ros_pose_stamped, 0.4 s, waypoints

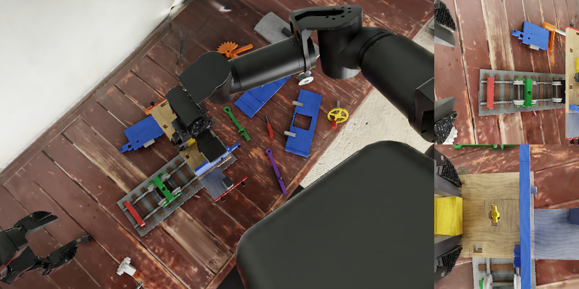R 395 -92 125, -1 0 -100, 21 98 0, 52. L 457 311 208, 2 -54 -84, -99 11 -9, 69. Camera 180 48 953, 18 -20 -96, -75 -66 0
right_pose: {position: {x: 0.3954, y: -0.0920, z: 0.1253}, orientation: {x: -0.108, y: -0.994, z: 0.002, w: 0.003}}
right_gripper: {position: 0.0521}
left_pose: {position: {x: 0.4567, y: 0.3107, z: 0.2076}, orientation: {x: 0.632, y: -0.723, z: 0.217, w: 0.178}}
left_gripper: {position: 0.0692}

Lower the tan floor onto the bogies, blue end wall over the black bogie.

right_pose: {position: {x: 0.4022, y: -0.0937, z: 0.1144}, orientation: {x: -0.081, y: -0.997, z: 0.002, w: 0.000}}
right_gripper: {position: 0.0113}
left_pose: {position: {x: 0.4565, y: 0.3109, z: 0.2079}, orientation: {x: 0.631, y: -0.723, z: 0.217, w: 0.177}}
left_gripper: {position: 0.0696}
